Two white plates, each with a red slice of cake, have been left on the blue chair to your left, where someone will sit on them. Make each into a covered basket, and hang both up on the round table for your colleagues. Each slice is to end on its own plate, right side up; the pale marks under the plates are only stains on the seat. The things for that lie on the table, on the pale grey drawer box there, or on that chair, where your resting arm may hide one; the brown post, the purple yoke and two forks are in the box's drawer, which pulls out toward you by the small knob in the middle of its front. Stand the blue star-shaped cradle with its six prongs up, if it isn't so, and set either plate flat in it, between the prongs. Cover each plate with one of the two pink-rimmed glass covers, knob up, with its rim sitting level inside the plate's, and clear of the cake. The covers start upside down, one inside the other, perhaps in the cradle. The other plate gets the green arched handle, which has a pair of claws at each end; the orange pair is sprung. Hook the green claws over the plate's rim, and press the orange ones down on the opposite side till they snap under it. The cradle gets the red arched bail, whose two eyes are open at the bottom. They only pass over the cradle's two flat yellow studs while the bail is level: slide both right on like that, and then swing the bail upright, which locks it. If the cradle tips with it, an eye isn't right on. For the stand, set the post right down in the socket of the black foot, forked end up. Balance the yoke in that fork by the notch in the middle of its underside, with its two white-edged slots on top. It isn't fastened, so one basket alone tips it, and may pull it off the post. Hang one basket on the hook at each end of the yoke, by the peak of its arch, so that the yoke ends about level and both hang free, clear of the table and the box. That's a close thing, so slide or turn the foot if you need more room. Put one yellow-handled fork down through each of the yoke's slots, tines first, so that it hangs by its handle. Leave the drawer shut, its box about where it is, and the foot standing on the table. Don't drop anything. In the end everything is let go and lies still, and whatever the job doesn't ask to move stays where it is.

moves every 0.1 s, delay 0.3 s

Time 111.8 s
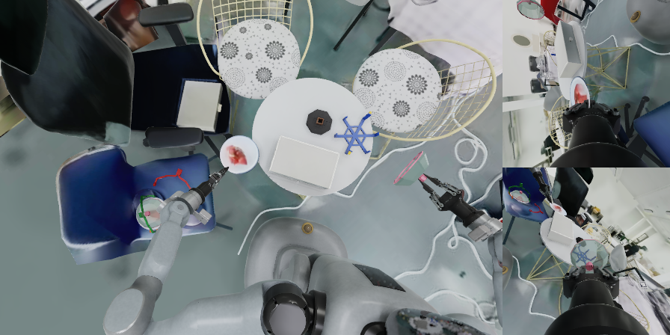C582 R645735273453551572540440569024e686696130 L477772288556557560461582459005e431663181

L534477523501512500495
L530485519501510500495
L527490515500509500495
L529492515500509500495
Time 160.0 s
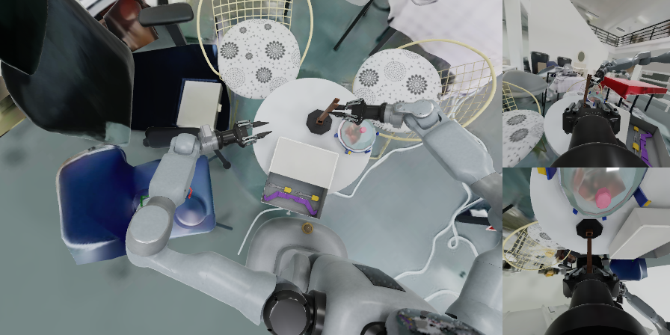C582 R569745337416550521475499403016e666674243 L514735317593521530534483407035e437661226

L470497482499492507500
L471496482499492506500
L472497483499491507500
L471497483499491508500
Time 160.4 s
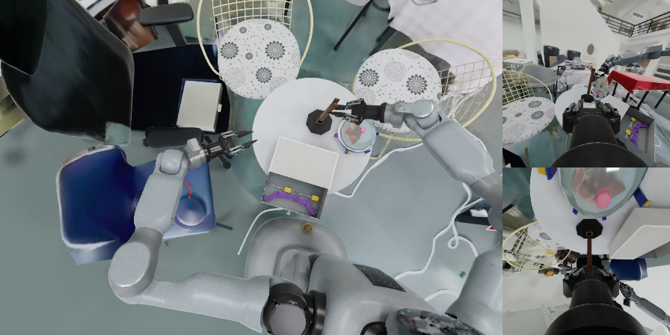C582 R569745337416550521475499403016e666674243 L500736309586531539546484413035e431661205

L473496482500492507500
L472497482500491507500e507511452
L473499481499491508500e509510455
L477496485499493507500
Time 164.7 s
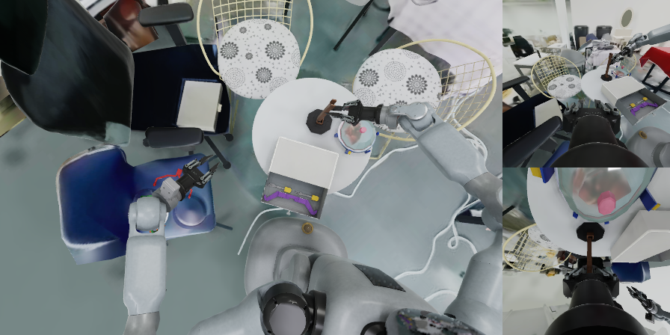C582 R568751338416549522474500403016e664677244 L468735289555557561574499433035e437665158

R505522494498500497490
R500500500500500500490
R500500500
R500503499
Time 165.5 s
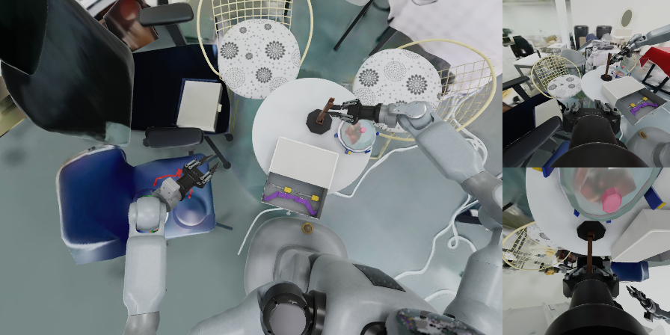C582 R567751338415548522475500403016e663677244 L468735289555557561574499433035e437665158

R501494499
R501492500
R501495500
R500497501
hold
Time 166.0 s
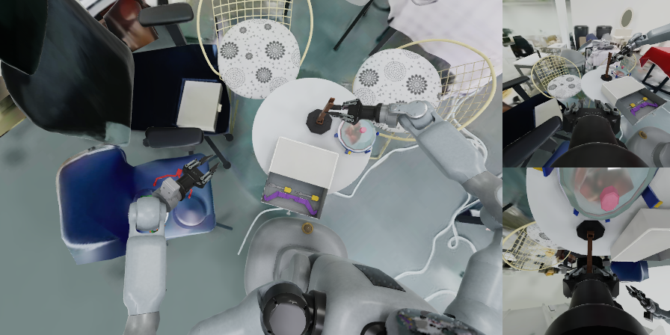C582 R567749338415549522475500403016e664677244 L468735289555557561574499433035e437665158

hold
R502501499501499500490
R503503497
R505506496501499500490
R505508495
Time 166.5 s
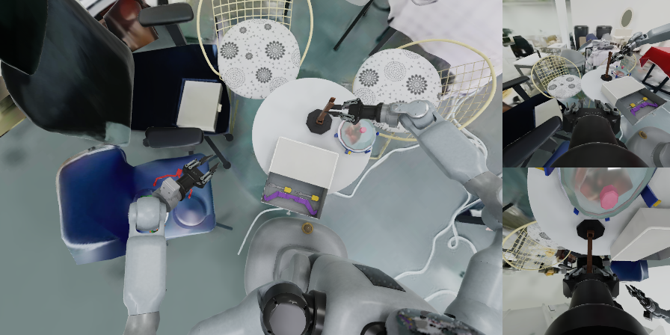C582 R567748338415549522475500403016e664676244 L468735289555557561574499433035e437665158

R503509497
R500509499
R500508499500495500490
R500506497500491500490
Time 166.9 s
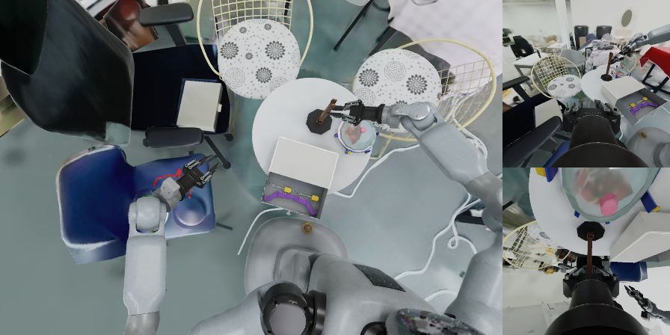C582 R569750337415548522476501403016e664677244 L468735289555557561574499433035e437665158

R503506500500492499490
R503506500500491499490
R502506501500500499490
R503507503499510499490
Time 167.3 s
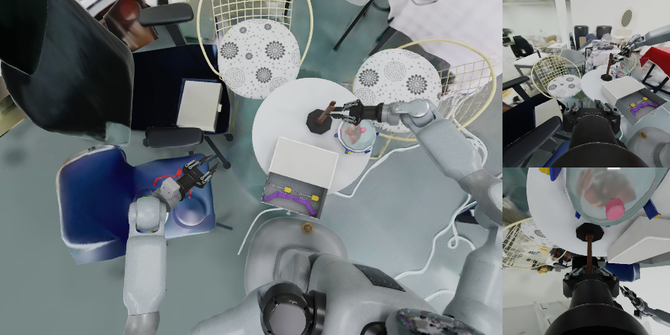C582 R568751336413547514484502401016e661679245 L468735289555557561574499433035e437665158

R502506497499512499490
R500505495500512499490
R498503495500511500490
R497503494499510500490
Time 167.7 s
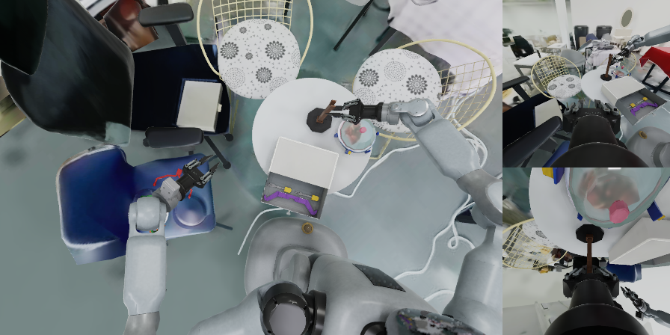C582 R569753338414547519480502402016e661679245 L468735289555557561574499433035e437665158

R497504494499502500490
R497505494499493500490e492507504
R499507498499490500490
R500506501500491500490
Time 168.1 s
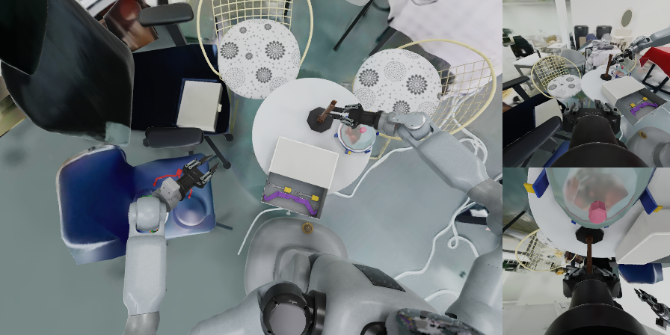C582 R570753338418547532465502407016e668678241 L468735289555557561574499433035e437665158

R501508501500495499490
R502510501
R502508500
R502508499
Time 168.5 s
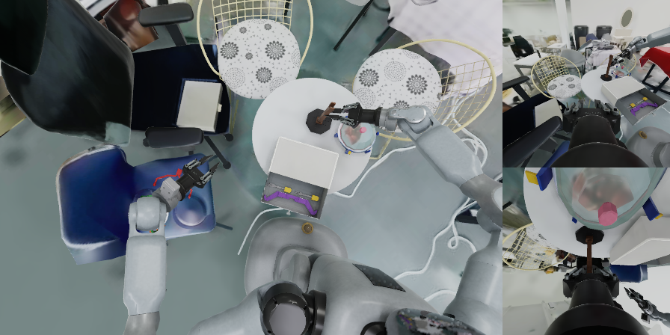C582 R568754337414547522476501403016e664681243 L468735289555557561574499433035e437665158

R502509499
R502508499
R501507499
R501507499
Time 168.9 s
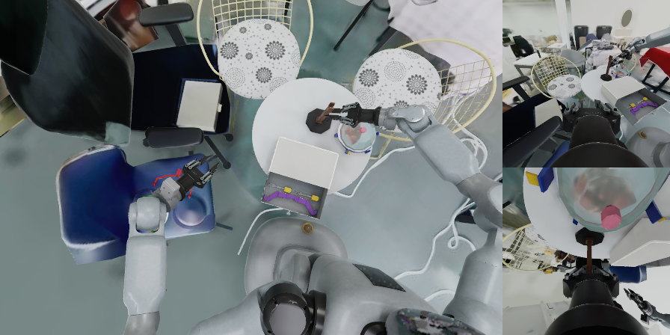C582 R569756337414547521477501403016e663681243 L468735289555557561574499433035e437665158

R502507498
R502507498
R501507498
R501507498
R502507498
R502507498
R501505498500500499516 L513507494499506503500
R501503499500500500516 L526513489498512506500
R501503498500499500513 L526510492498511505500
R512495496500499500505 L525510492498511504500
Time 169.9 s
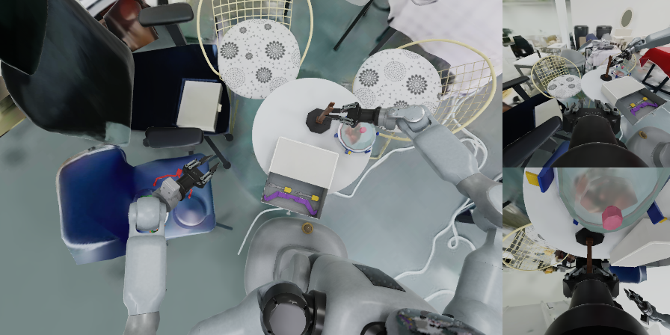C582 R568756337414547521477502403017e662682244 L468735288555558560574500432035e437665158

R522489494 L528513489498513505500
R520490497 L524510492499510504500
R519491491498503501500 L522509492499509503500
R523490483495505503500 L523512491498511504500
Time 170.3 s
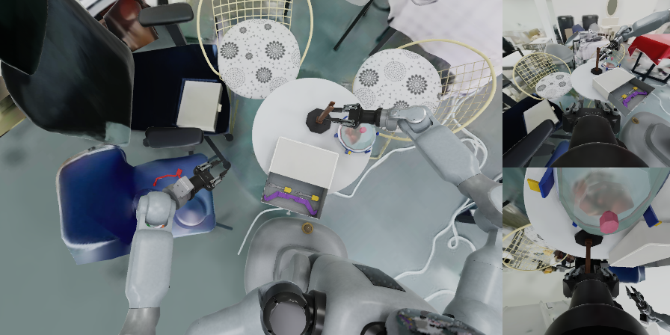C582 R571755336414547521478502403030e664681242 L478741284559564549562503421035e435663162

R529490483495506503500 L525512490498512504500
R525492481495508504500 L525511489498512504500
R522493477493510506500 L526512488498513505500
R520496477493508505500 L524511490499512504500
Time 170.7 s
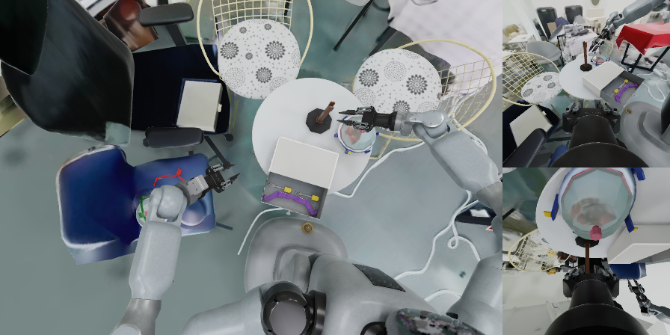C582 R582751332414546524472497404031e674678236 L487745281561569538549505413035e433662168

R519496477494508504500 L524511490499511504500e497504517
R521494477493510505500 L525513488498512504500e496504520
R520496478493509504500e521502467 L525509490499512503500
R519496477494508504500e519502466 L523510490499512504500
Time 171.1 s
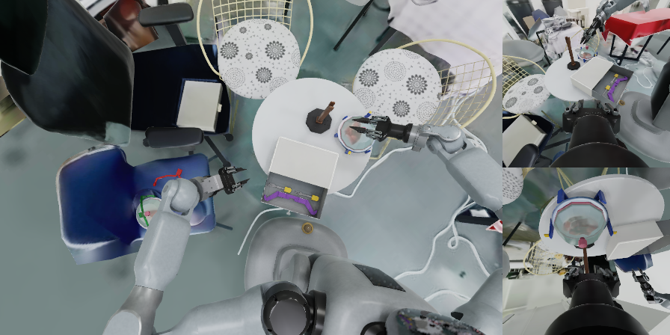C582 R593749325415542532459486410031e686677224 L496750276562574526533506406035e432661175

R520493476494510505500 L525512488499513504500
R520496479494509504500 L522510489499511503500
R517495477494509504500 L522510489499511504500
R520494476493511504500 L524513488499513505500
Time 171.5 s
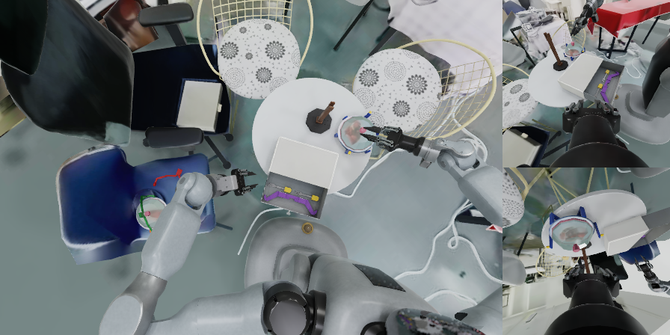C582 R602746316418540541448475418031e695676210 L505755272561578515516506402035e430661183

R519496477494509503500 L523510489499512503500
R517495478494508504500 L519513489499511503500
R520494476493510504500 L519518488499513505500
R520497479494509503500 L518515489499511504500
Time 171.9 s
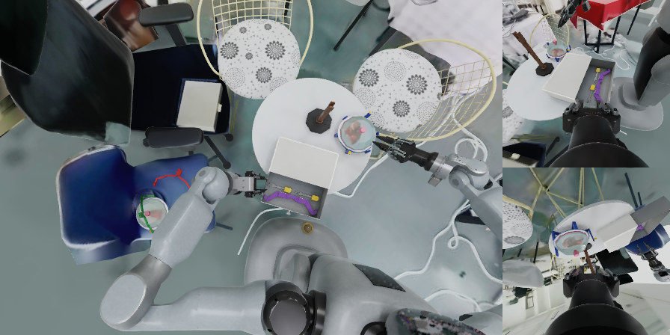C582 R612744308423540550437465430031e701673195 L514759268557582503499505400035e430661194

R517495478494509503500 L516516489499511504500
R520495476493511504500 L515522488498512506500
R518495479494509503500 L514519490499511505500
R517496478494509503500 L506510496500505502500
